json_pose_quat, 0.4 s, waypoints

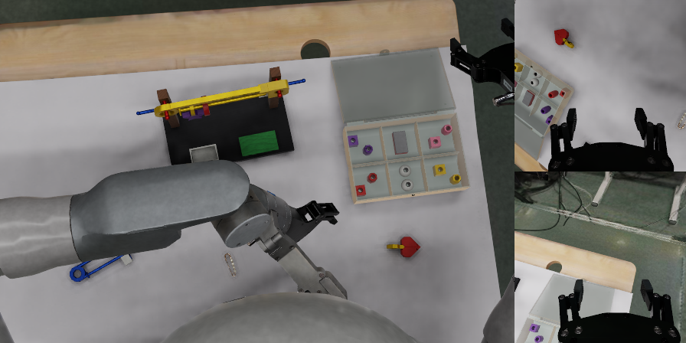R 468 -326 246, 80 24 -55, 29 -96 0, 69. L 233 -70 153, -8 -40 -91, -52 80 -31, 69. Camera 133 11 1190, 19 -2 -98, -8 -100 0
{"right": {"position": [0.468, -0.326, 0.246], "rotation": [0.071, -0.871, -0.128, -0.469], "gripper": 0.069}, "left": {"position": [0.233, -0.070, 0.153], "rotation": [0.092, 0.255, -0.944, 0.187], "gripper": 0.069}}

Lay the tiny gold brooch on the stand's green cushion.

{"left": {"position": [0.219, 0.001, 0.103], "rotation": [0.064, 0.181, -0.979, 0.067]}}
